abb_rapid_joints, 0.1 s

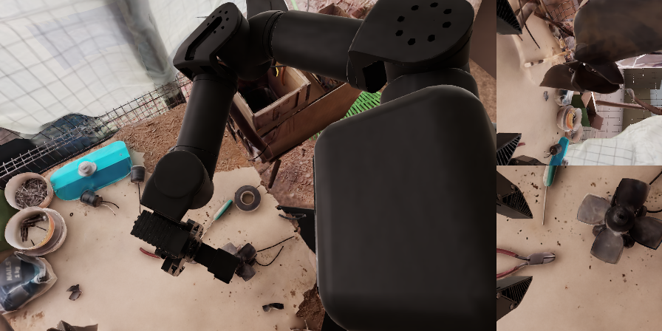R joints -66 -30 92 -113 29 14 85, 332 3 58, 3 -1 -100, 32 95 0, 71. L joints 72 9 6 -148 7 -3 -4, 267 220 187, 96 -14 -25, -14 -99 1, 108. Camera 182 52 816, 5 -35 -94, -99 -13 0
T_ROB_R: MoveAbsJ [-65.7,-29.8,92.1,-112.7,29.5,13.8,84.7], vmax, fine, tool0;
T_ROB_R: g_MoveTo 71.2;
T_ROB_L: MoveAbsJ [71.9,9.3,5.9,-148.2,7.4,-3.2,-3.6], vmax, fine, tool0;
T_ROB_L: g_MoveTo 108.0;

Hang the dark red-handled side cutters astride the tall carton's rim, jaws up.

T_ROB_R: MoveAbsJ [-66.2,-28.5,93.2,-111.6,31.0,12.7,84.4], vmax, fine, tool0;
T_ROB_R: g_MoveTo 72.3;
